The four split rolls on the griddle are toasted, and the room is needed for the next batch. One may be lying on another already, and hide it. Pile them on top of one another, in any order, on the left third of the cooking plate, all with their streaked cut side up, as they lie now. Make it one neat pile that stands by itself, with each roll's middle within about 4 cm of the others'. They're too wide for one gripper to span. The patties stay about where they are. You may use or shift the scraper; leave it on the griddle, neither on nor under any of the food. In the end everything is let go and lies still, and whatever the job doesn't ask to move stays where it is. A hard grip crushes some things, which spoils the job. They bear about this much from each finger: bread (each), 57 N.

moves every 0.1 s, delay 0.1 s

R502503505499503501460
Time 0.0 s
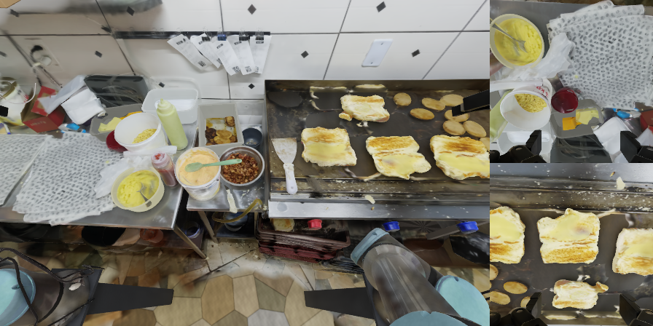C556 R631582342499588548400500498087 L346585342500588547400500500088

R504506511498507503460
R509514525494516506460
R513520537491523509490
R518528553488533513467
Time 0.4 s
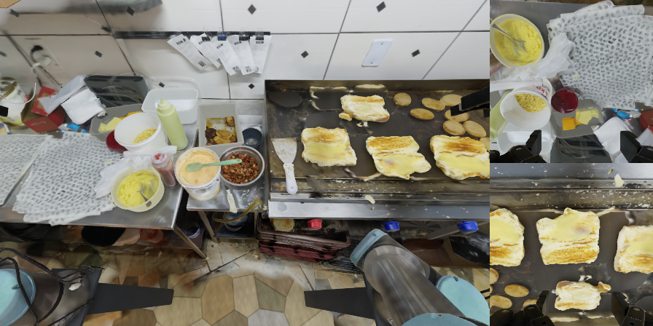C556 R632584346500589546400497506057 L346585342500588547400500500088

R522535564485540516483
R524540573483546518493
R526543578482549519493
R526545581481551520500
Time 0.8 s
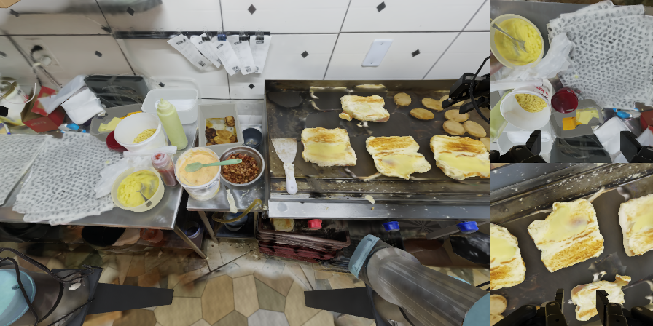C556 R638592361500594534410486540040 L346585342500588547400500500088

R526546583481551520500
R527547583481552520500
R527549584481552520500
R527552586481552520500
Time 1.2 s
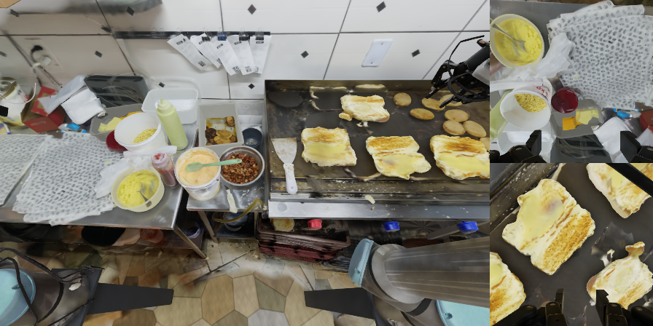C556 R645603381495598520438481576040 L346585342500588547400500500088

R527556588481552520500
R527562588482549520500
R526567588482546519500
R524567581485539516500
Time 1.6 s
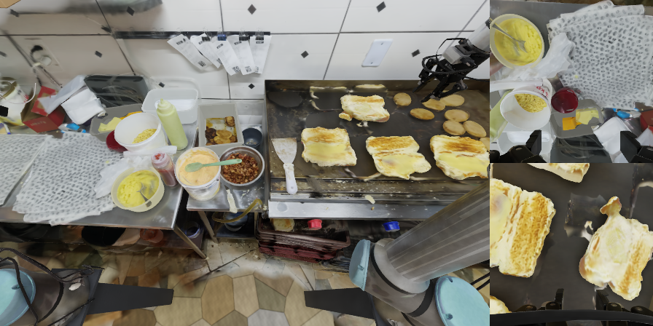C556 R651616402484598509478488597040 L346585342500588547400500500088

R522565574487534514500
R517554559490526511500
R514544546492520508500
R509530530495513505500
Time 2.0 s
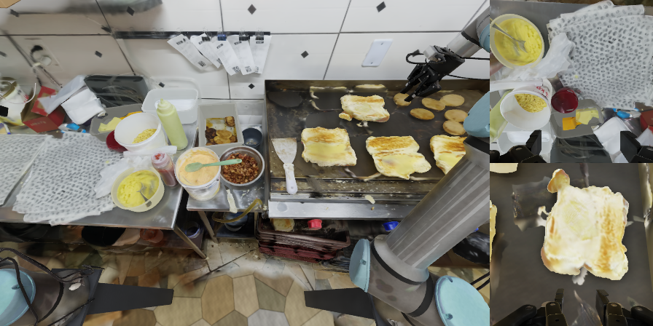C556 R656630419475597504506497600040 L346585342500588547400500500088

R506518518497508503500
R503510510498504502500
R502505505
R501503502
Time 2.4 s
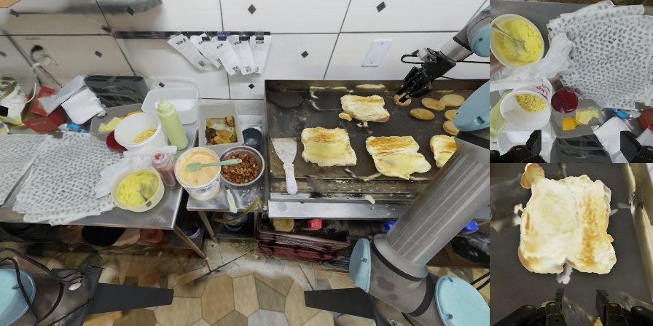C556 R657635423473596504512500599040 L346585342500588547400500500088

R501502501
hold
hold
hold
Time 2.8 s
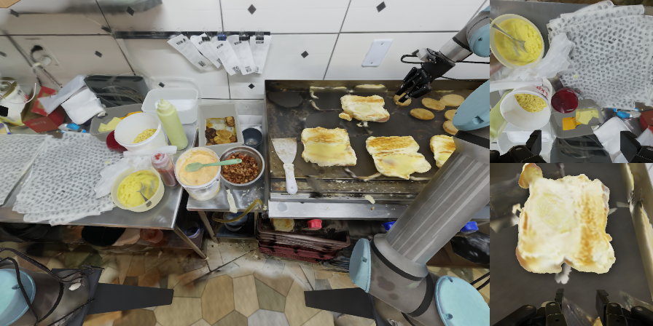C556 R658635423472596503512500599040 L346585342500588547400500500088

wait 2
R499503500 L509500501499498499460
R499507500 L517501503499497498460
R497516500 L538501506498493495460
R496524500 L556501509497489492490
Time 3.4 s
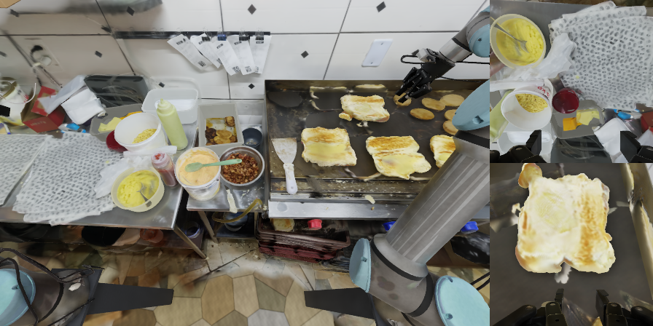C556 R658636423472596503512500599040 L349585342500588547400502498073

R494531499 L579502513495485489460
R493534499 L597503516494482486460
R490530499 L610503517493479485460
R488525499 L617503518493478484460
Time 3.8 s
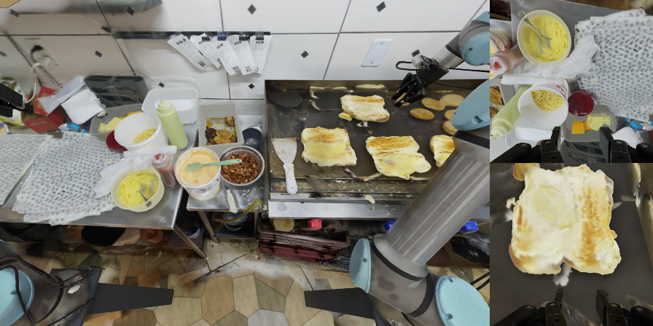C556 R657643423472596503512500599040 L368586345503590543402511485035

R484517499 L621503518493477483465
R482511498 L623503518493477483480
R478506498 L624504518493477483491
R475502497 L625505518493477483493
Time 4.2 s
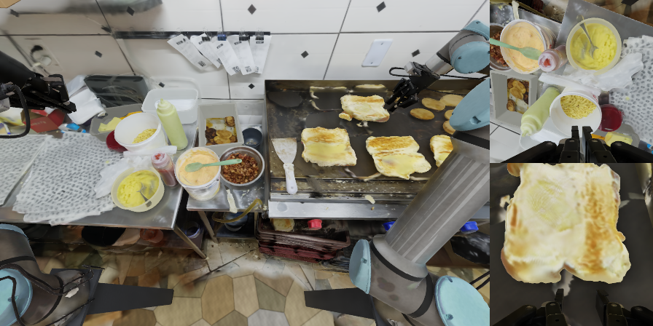C556 R653648423472596503512501599040 L397586350508592539409523466001

R467499497 L625507518492477482500
R460499496 L626509518492477482500
R452499496500499500500 L625513518492477482500
R447499495500498500500 L625515518492477482500
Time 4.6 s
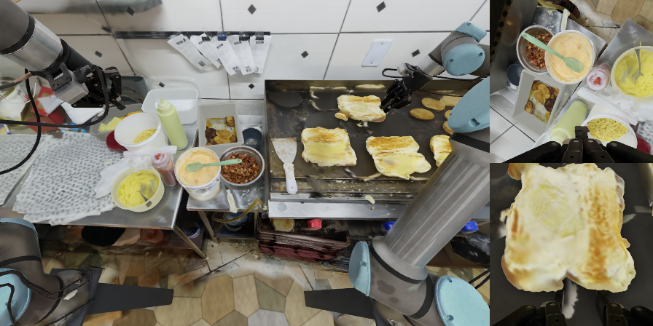C556 R645648422472596503512501599040 L427588354515592535422533447000

R443499494 L624520517493477483500
R442499494501497499500 L624523517493477483500
R441499494 L623527516493477483500
R440499494 L622530516493478483500
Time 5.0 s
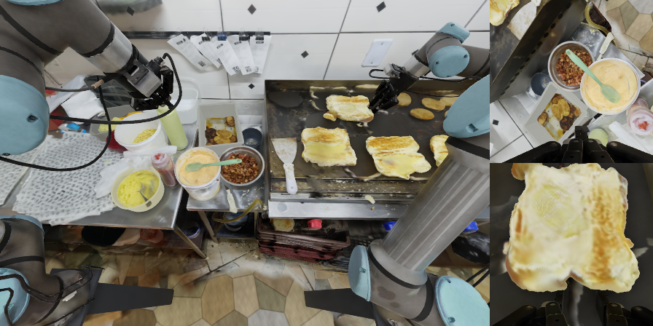C556 R630648421472596503510500599040 L460594359522592533441540430000

R440499494500498500500 L620535516493478483500
R440499494 L619538515493479484500
R440499494500497500500 L618543515493479484500
R440499494 L617546515493480485500
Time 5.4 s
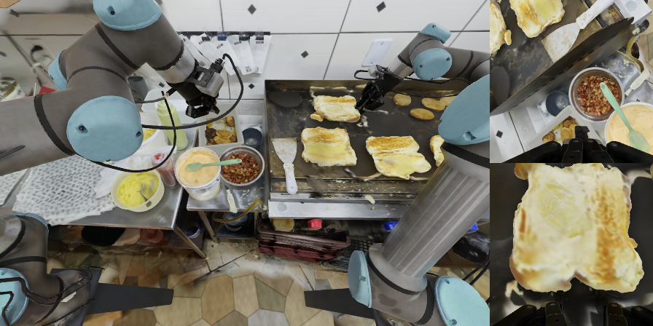C556 R618648420472596502509501600040 L485601362528590532458542420000

R440499493 L615551514493482486500
R440499493500498500500 L613555514494483487500
R440499493500498500500 L609562513495485489500
R440499494 L605567513496486490500
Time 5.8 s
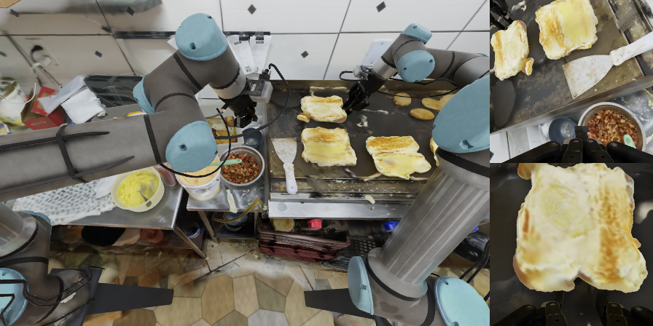C556 R604648419472596501507501600040 L513613366533589532476541412000

R445499494501498500500 L595567512496489491500
R450499495 L587565511497490493500
R461499495 L569554508498493494500
R469499496500498500500 L555543506498494496500
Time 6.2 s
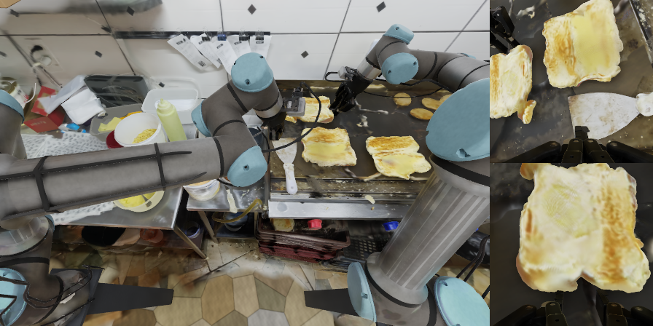C556 R590648417472596501506500600040 L537630369537587533488540409000

R479499497 L536529504499496497500
R487498498 L522518503
R493498499 L512510502
R496499500 L506505501
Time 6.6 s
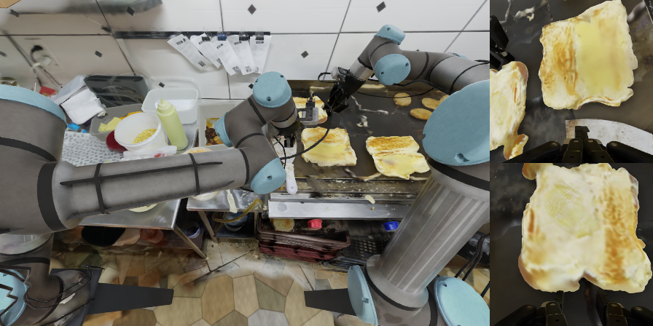C556 R586648417472596501505500600040 L543635370537587533491539408000

R498499500 L503503500
L502501500
hold
hold
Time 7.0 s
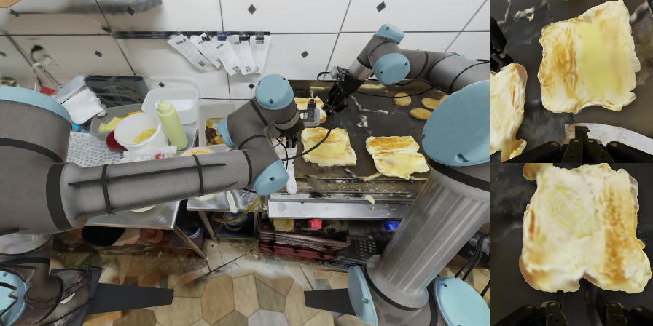C556 R586648417472596501504500600040 L544636370538586533491539408000

hold
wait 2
R508498499500500500490
R516495497500500500490
R530481484500500500490
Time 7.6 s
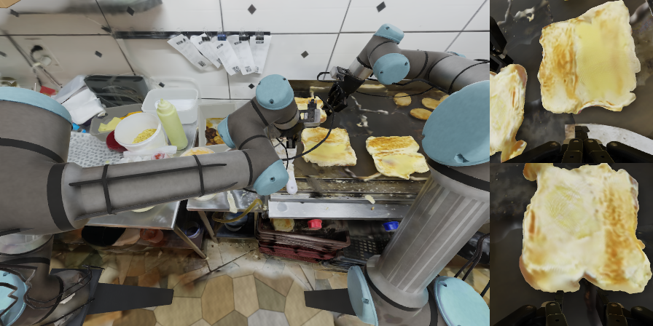C556 R586648417472596500504501600040 L545636370537587533491539408000

R541468472
R546461448
R547458429
R539468409
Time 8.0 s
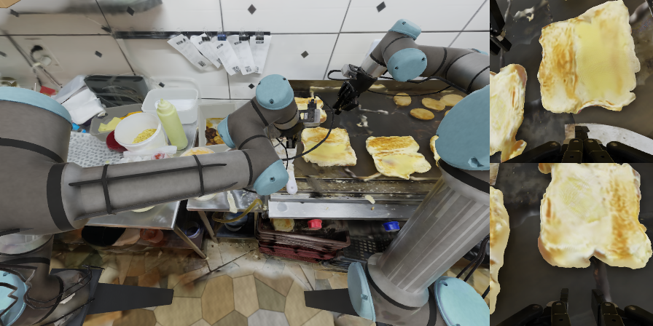C556 R596641409472596501504501600030 L544636370537587533491539408000

R530478396
R522488393
R516495394
R511499412
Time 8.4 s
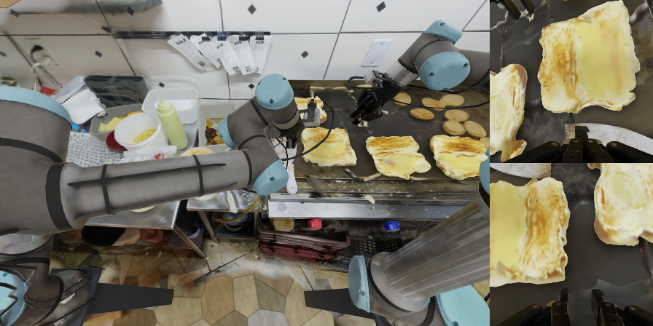C556 R603635385472596501504501600030 L544636370537587533491539408000

R508501429
R505501453
R503501471
R501500484
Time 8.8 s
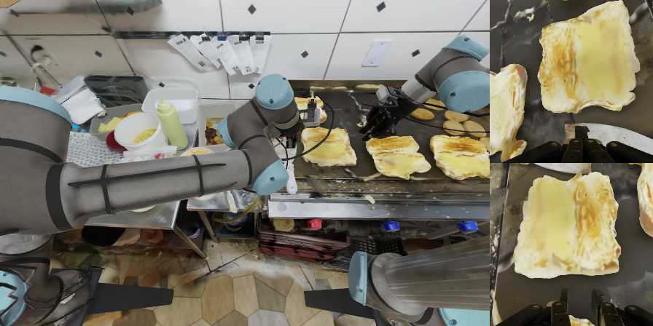C556 R605635369472596501504501600030 L544636370537587533491539408000

R501500492
R500500496
R500500498
hold
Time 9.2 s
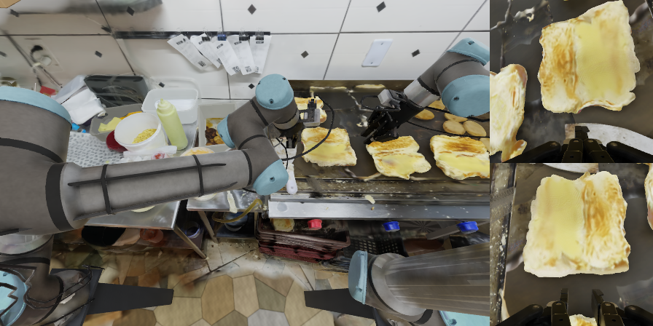C556 R605635367472596501504501600030 L544636370538586533491539408000

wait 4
R500503501 L502505500501500500500
R500506501501499500500 L503509500502500500500
R500515501501498500500 L508519501505500500500
R500523501500497500500 L511529501507500500500
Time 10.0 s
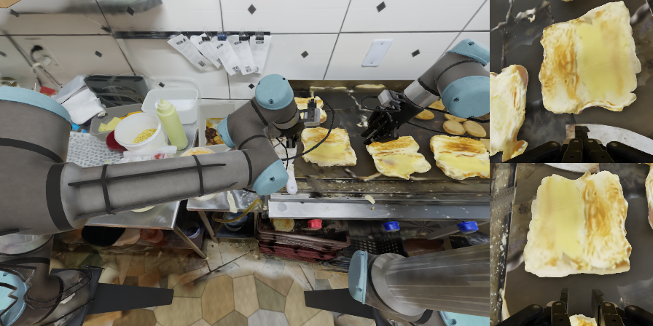C556 R605636367473596501504500600030 L545636370538586534491540409000

R500525501500497500500 L514530501507500500500
R499525500500497500500 L515528500507500500500
R499522500500497500500 L516522500505500500500
R499520500 L516516499503500500500
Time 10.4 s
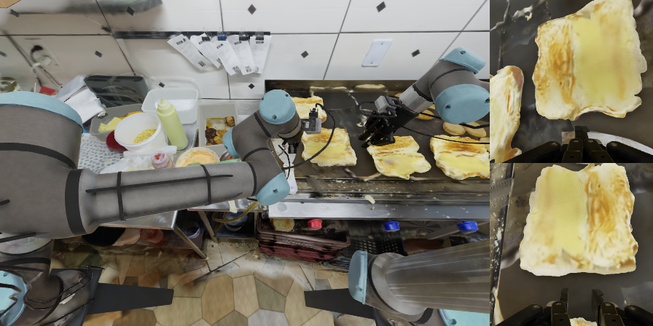C556 R605641367473596501501500600030 L548643370538584539492545411000

R499518500 L515512499
R499516500499498500500 L516509499
R499515500 L514509499
R499513500499498500500 L512510499
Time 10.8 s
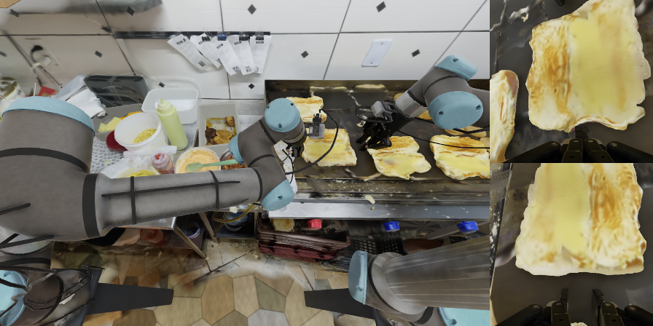C556 R605645367473596500500500600030 L552645370538583540492547412000

R499510500 L508508499
R500507500 L505506499
R500505500 L503504499
R500503500 L502503499
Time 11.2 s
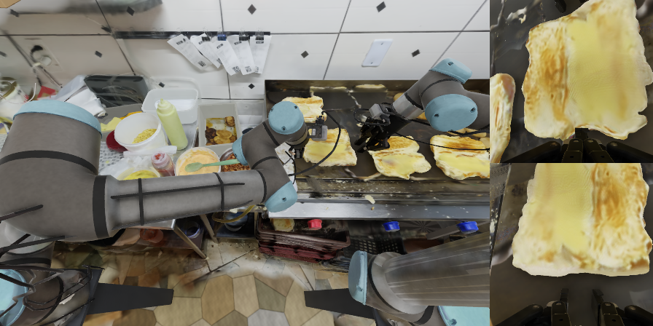C556 R605647367473596499499500600030 L553647370538583540492547412000

R500502500 L502502499
hold
hold
hold
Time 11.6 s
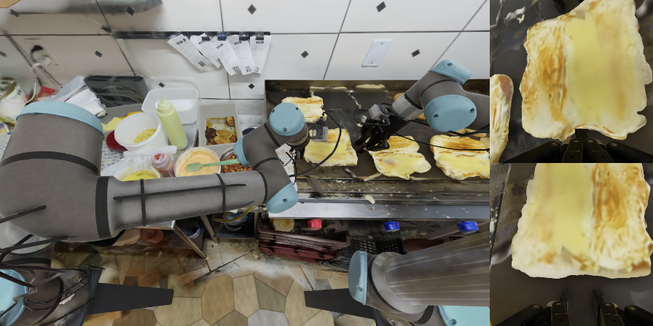C556 R605648367473596499499500600030 L554648370538583540492547412000

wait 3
R493500501
R486500501 L501500500
R481500501 L502500500
R478500501 L503500500
R483500501 L503500500
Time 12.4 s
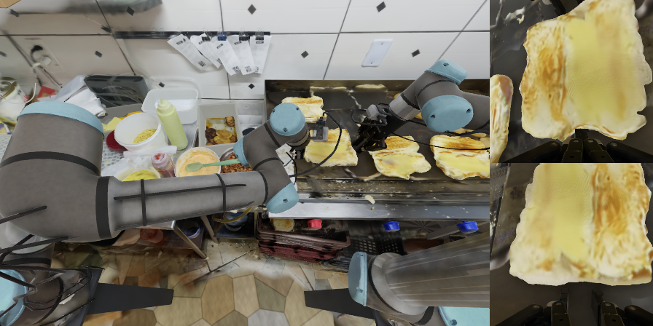C556 R602648367473596499498501600030 L554647370538583540492547412000

R488500501 L502501499
R492497500 L502498499
R495494500 L501495499
R496487501 L501488499
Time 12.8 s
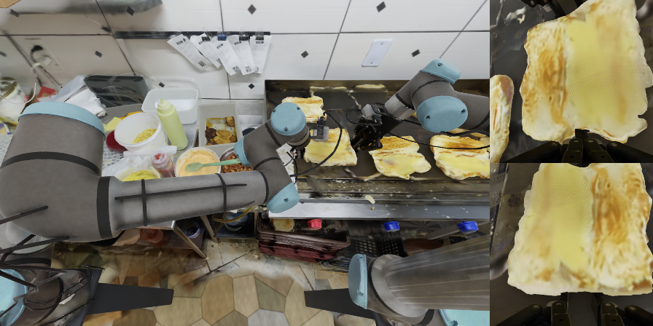C556 R600648367473596499499501600030 L554647370538583541492547412000

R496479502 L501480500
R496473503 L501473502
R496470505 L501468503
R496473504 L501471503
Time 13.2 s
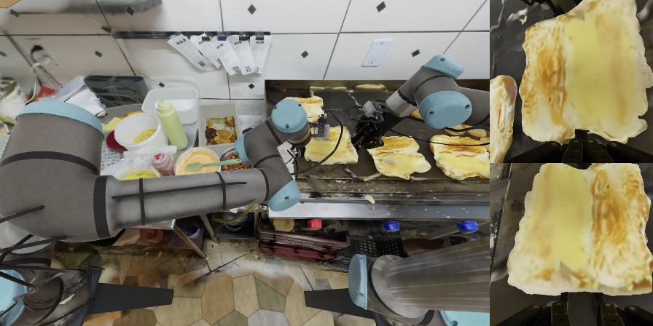C556 R599644368473596499499501600030 L554644371537584540492546412000

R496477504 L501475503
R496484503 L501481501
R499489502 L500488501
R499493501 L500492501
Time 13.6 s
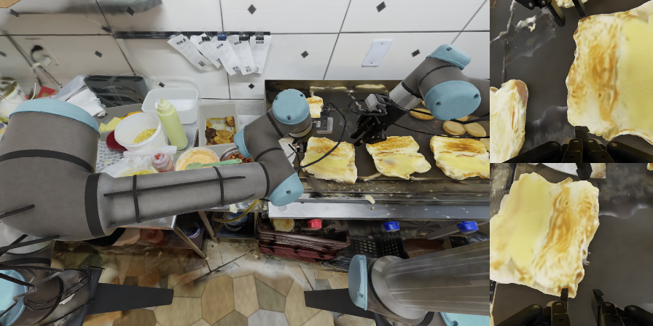C556 R598639369473596499498501600030 L554639371538583540491546412000

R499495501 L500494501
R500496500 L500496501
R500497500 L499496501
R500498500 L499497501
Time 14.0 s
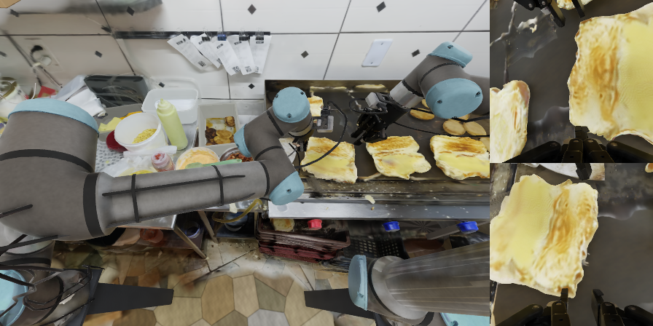C556 R598638369473596499498501600030 L554638371538583540492547412000

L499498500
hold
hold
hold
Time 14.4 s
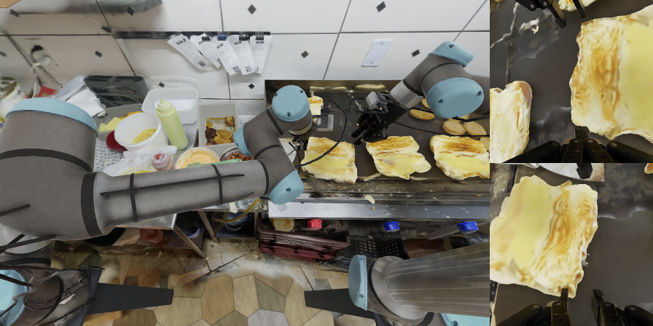C556 R598638369473596499498500600030 L554637371538583540492547412000

hold
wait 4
R501500496500501499525 L497499499501500501500
R502500491500502498525 L494497498501500502500
R504499478500505495525 L488495494502500504500
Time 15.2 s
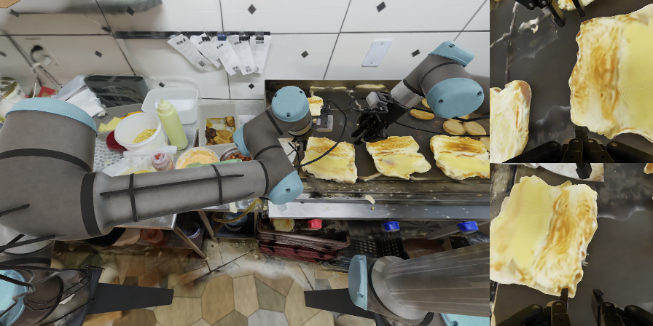C556 R598638368473596499499500600030 L554638371538583541492547412000

R506498466500508492525 L484493490502500506500
R508498454499511488510 L485495484503500509500
R509497445499513486500 L488498478504500511500
R509499447499513486500 L492503473504500512500
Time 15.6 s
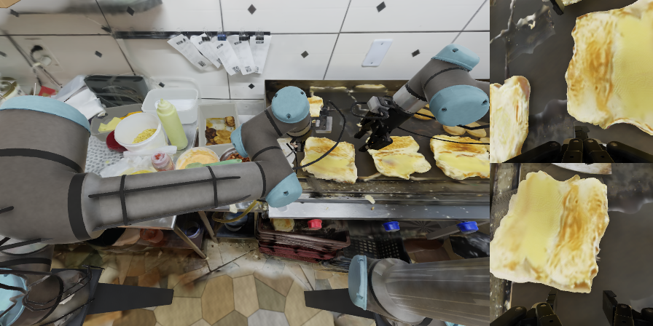C556 R600637360480598501506501600055 L550637368533584542489548413000

R508501451499512488500 L496507470504500512500
R505510464500509491500 L499512474504500510500
R502519475500506494500 L502517479503500508500
R499528485500504496500 L504521486502500505500
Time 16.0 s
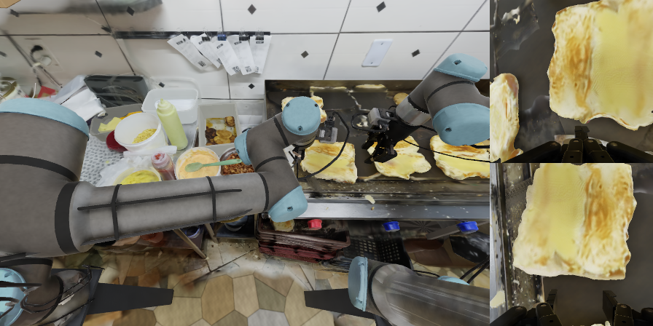C556 R602638349489599502515500599055 L549638362525586545484550415000

R498535492 L505526491501500503500
R496533496 L505527494
R495529498 L505524497
R493521500 L504521498
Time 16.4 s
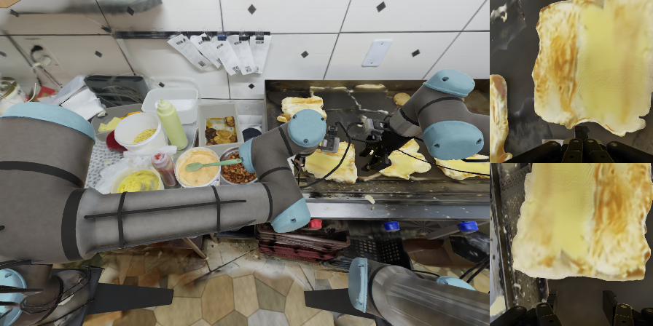C556 R601646348491600502517500598055 L551643360524586546483550415000

R491514501 L504518498
R492508501 L503513499
R494505500 L502510499
R496503500 L501507500
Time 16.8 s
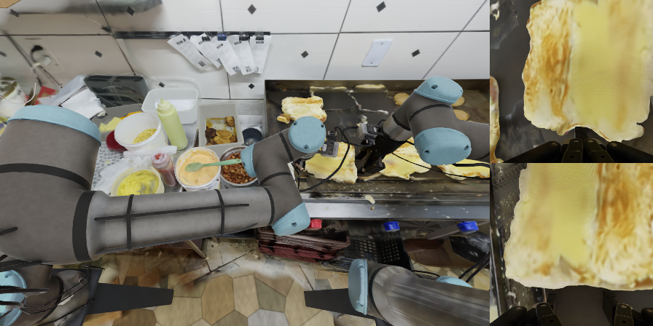C556 R599649348492600502517500598055 L551647359523586546483550415000

R498502499 L501505500
R499502499 L501504500
L500503500
L500502500
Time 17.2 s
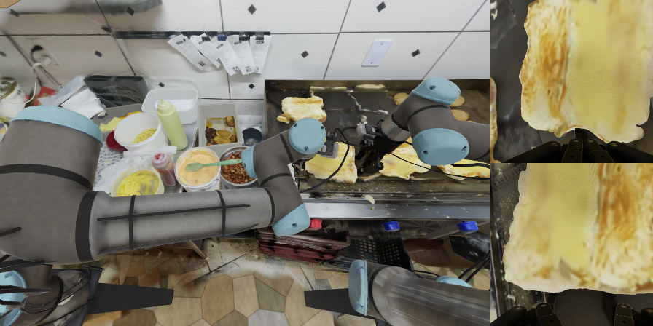C556 R599649348492600502517500598055 L551648359523586546483550415000

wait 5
R499499501 L501500500
R498499501 L502500500
R496499501 L502500499
R495499501 L503500499
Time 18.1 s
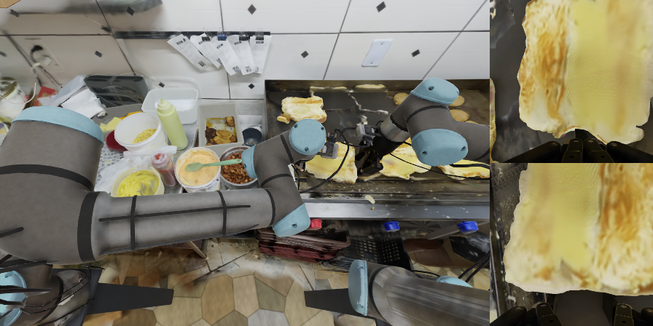C556 R598650348492600501517500598055 L552648359523586546483550415000

R495499502 L503500499
R495499502 L503499499
R496499502 L503499499
R496499502 L502499499
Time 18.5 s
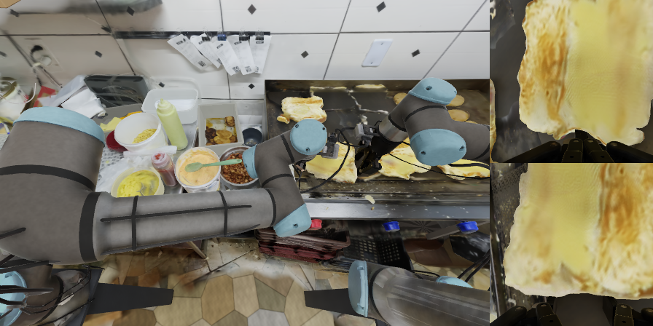C556 R598650348492600501518500598055 L552648359523586546483550415000

R497499501 L502499499
R497499501 L502499499
R498499501 L502499499
R498499501 L502499499
R498499501 L502499499
R498499501 L502499499
R498496501 L502497499
R498494501500502501500 L502494499
R497486502 L502487500
R497480503 L502479501
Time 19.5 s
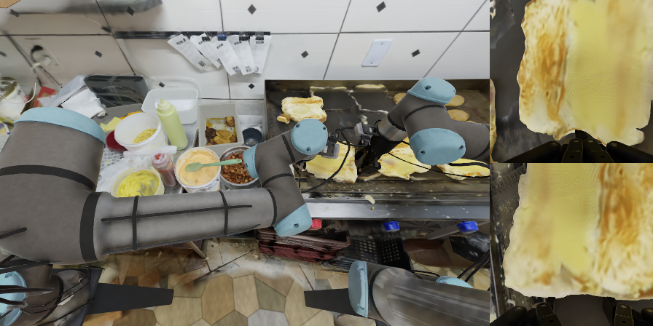C556 R597649348492600501518500598055 L552648359522586546483550415000

R497474505 L501473503
R496471506 L500468505
R496474506 L500470504
R496478506 L501474504
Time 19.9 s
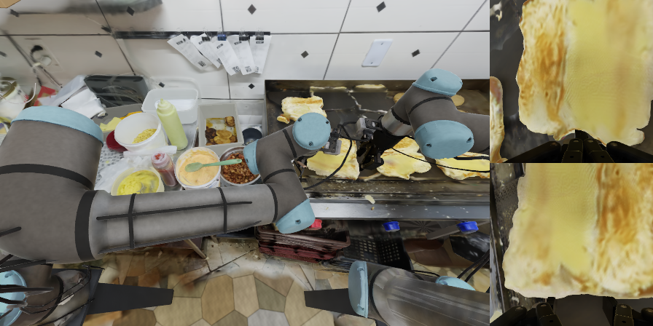C556 R597643349492600501519500598055 L552643360522586546483550415000

R497484504 L501481502
R497490503 L502486501
R497493502 L502490500
R497496501 L502493499
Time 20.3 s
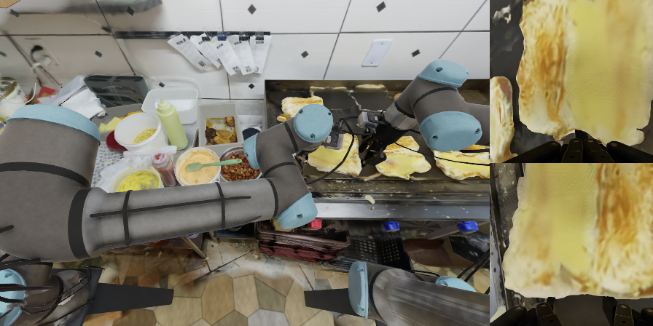C556 R597640350492600501519501598055 L552640361522586546483550415000

R497497501 L502494499
R497498500 L502494498
R497498500 L502494498
R498498500 L502494498
R497497505 L501493503
R496496510 L500493507
R493493523500498501500 L497490519500499499500
R491491535500497501500 L494488529
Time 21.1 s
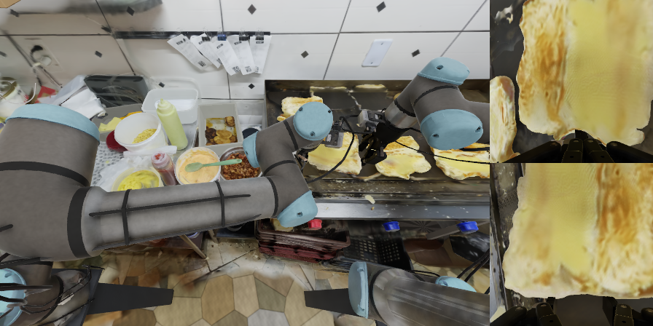C556 R597639351492600501519500598055 L551638363522586546483550415000

R488489548500496501500 L491487541500497499500
R486487558500495501500 L489487550500496499500
R484488565500495500500 L488488556500496499500
R483490570500495500500 L487490560500496499500
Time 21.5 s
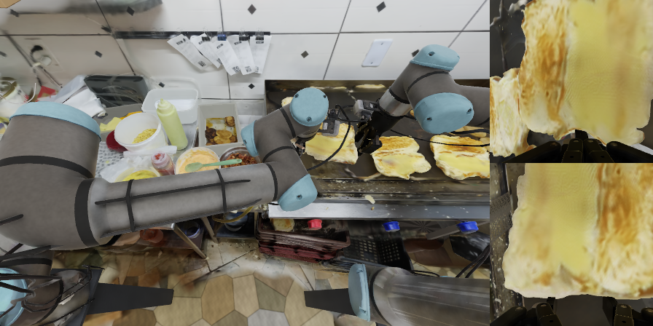C556 R595637363492600501516500599055 L549635373521586547486550415000

R482493572500495500500 L486493562500495500500
R482496573500495501500 L486495563499495500500
R482498573501495501500 L486497563499495500500
R482499573501495501500 L486498563499495499500
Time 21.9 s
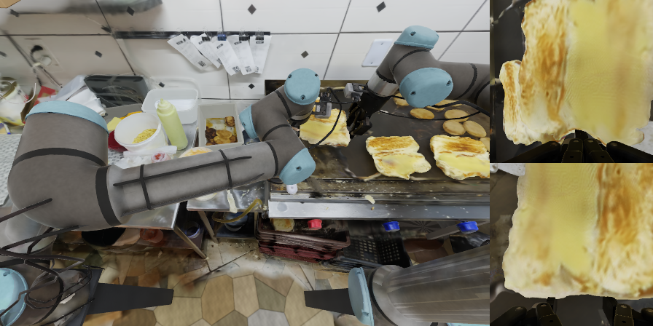C556 R591635380492600500512501599055 L545634388519586548489550414000

R482500573501495501500 L486498564500496499500
R482500574500494501500 L486499564500496499500
R482500573500494501500 L486499563500496499500
R482501573500494501500 L486500563500496499500
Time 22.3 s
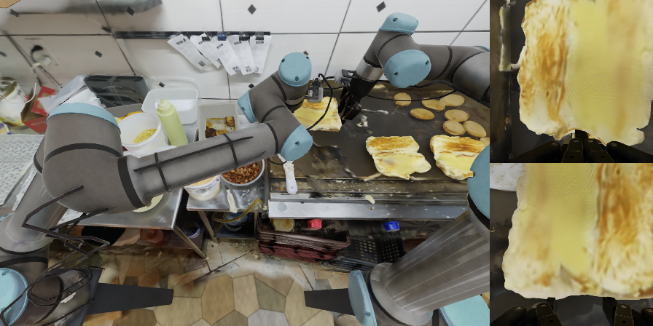C556 R588635398492600501508500600055 L542634404517586548493550414000

R484506563500495501500 L488506554500496500500
R485512553500496500500 L490511546500497500500
R489515536 L493515531
R492517522 L496517519
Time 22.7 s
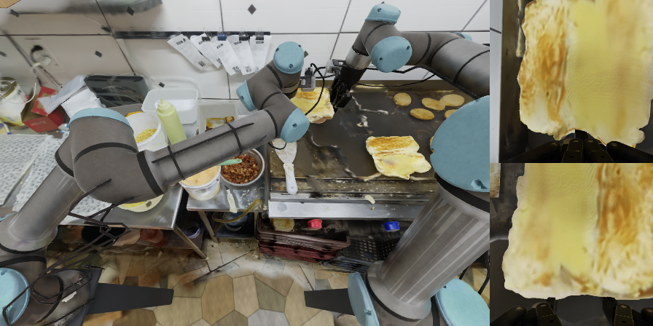C556 R585637414492600500504500600055 L538636418515586549496550414000

R494516512 L499516509
R496515506 L501515504
R497511503 L501511501
R497507501 L501509500
